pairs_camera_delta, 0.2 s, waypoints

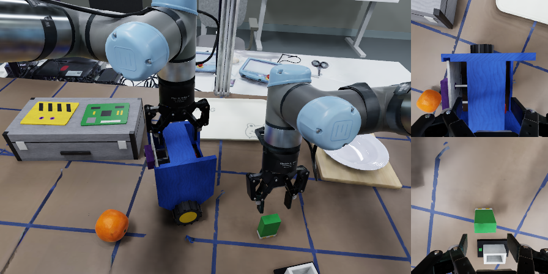R 162 164 633, 1 90 44, 98 -11 19, 65. L -67 6 648, -5 76 65, 96 -14 23, 77. Camera 642, 4 -76 -65

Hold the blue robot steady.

R: position x=+0 y=+0 z=+0 grip=+1 | L: position x=+0 y=+7 z=+6 rotation rx=-0.2 ry=-0.1 rz=+0.1 grip=+1
